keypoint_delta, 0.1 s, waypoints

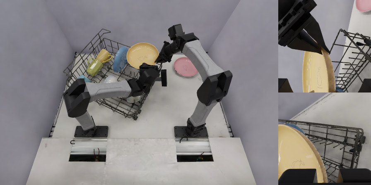R 102 617 559, -43 81 40, 79 55 -25, 5. L 29 619 520, 24 26 93, 18 93 -31, 37. Camera 855, 0 87 49, 100 0 0

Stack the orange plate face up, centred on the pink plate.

R503492502502497507494493510 L483503472491502500497510498
